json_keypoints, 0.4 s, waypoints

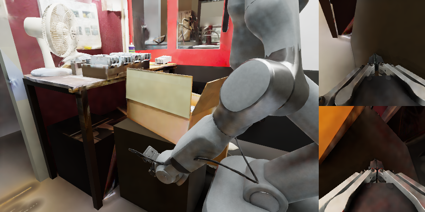R 244 -173 390, 78 56 -29, 14 -60 -79, 0. L 321 171 338, 53 -56 -64, -23 -82 52, 0. Camera -39 734 885, 48 -81 -34, -86 -51 0
{"right": {"points": [151.2, -240.6, 425.3, 243.0, -167.4, 398.3, 245.7, -179.4, 382.5]}, "left": {"points": [257.6, 237.7, 414.9, 318.9, 162.9, 343.3, 323.6, 179.3, 332.9]}}

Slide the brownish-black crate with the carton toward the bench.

{"right": {"points": [140.8, -254.7, 424.4, 235.0, -184.2, 398.8, 237.5, -196.1, 383.0]}, "left": {"points": [260.1, 199.5, 416.0, 319.8, 120.7, 347.2, 324.8, 136.6, 336.2]}}
